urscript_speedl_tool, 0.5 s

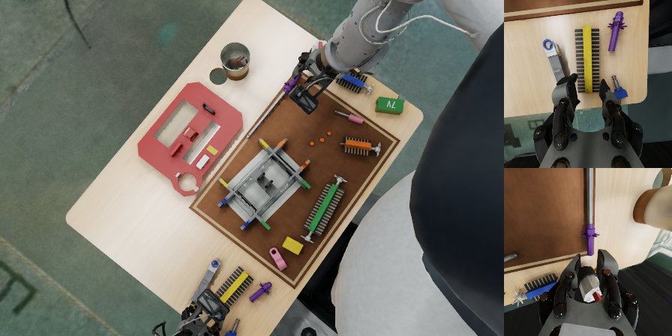R 132 1052 428, -38 92 7, -74 -35 57, 29. L -88 1054 -157, 39 82 43, 74 0 -67, 36. Camera 1109, 0 98 17, 100 0 0

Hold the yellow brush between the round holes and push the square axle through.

speedl(in_tool([-0.017, 0.001, -0.006, 0.01, 0.04, 0.01]), a=5) # right
rq_move(192) # right
speedl(in_tool([0.000, 0.000, 0.000, 0.00, 0.00, 0.00]), a=5) # left
rq_move(178) # left
